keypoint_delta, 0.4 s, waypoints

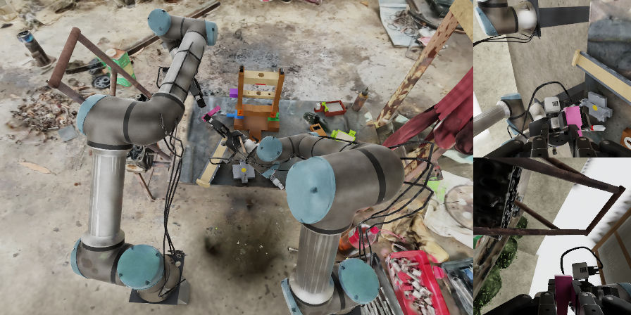R -91 787 681, -77 -18 61, -11 -91 -41, 21. L -114 738 713, 40 51 -76, 9 80 59, 27. Camera 1015, 2 84 54, 100 -2 0

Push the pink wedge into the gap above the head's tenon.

R500457571541503532547538559 L471429394448572602438619580
